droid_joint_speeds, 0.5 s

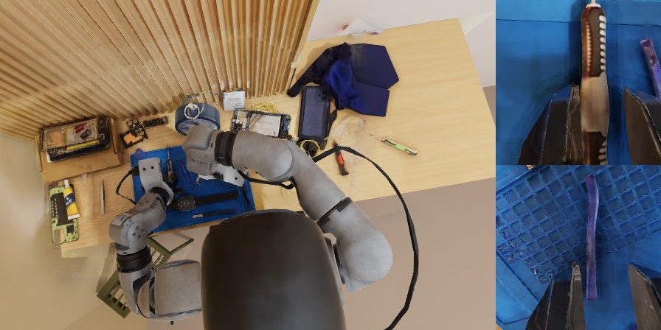R joints -101 12 85 51 -65 -75 20, 209 94 37, -1 1 -100, -90 44 1, 23. L joints 7 38 21 -34 -75 75 31, 219 212 19, 57 -10 -82, 1 -99 13, 20. Camera 105 17 704, 16 -3 -99, -16 -99 0

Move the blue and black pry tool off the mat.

[0.03, 0.06, 0.06, 0.07, -0.09, 0.04, -0.11, 0.72, 0.00, 0.00, 0.00, 0.00, 0.00, 0.00, 0.00, 0.75]
